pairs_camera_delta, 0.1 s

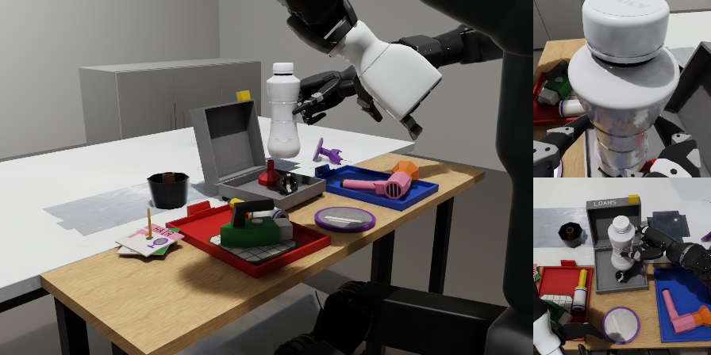R 37 -133 994, -69 60 -41, -63 -22 74, 49, tips 21 59 204, 18 128 203, 3 69 135, -20 76 137, -43 84 138. L 198 -81 776, 27 52 81, 67 50 -55, 58, tips 5 76 186, 9 153 181, 20 97 133, 42 104 129, 65 111 125. Camera 349, 0 -96 -29

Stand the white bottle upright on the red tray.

R: position x=-24 y=+9 z=-33 rotation rx=+0.1 ry=-4.6 rz=-0.7 grip=-49 thumb thumb_x=+0 thumb_y=+0 thumb_z=+0 index index_x=+0 index_y=+0 index_z=+0 little little_x=+0 little_y=+0 little_z=+0 | L: position x=+0 y=+0 z=+0 rotation rx=+0.0 ry=-0.2 rz=+0.0 grip=+4 thumb thumb_x=+0 thumb_y=+1 thumb_z=+0 index index_x=+0 index_y=-1 index_z=+0 little little_x=+0 little_y=+0 little_z=+0
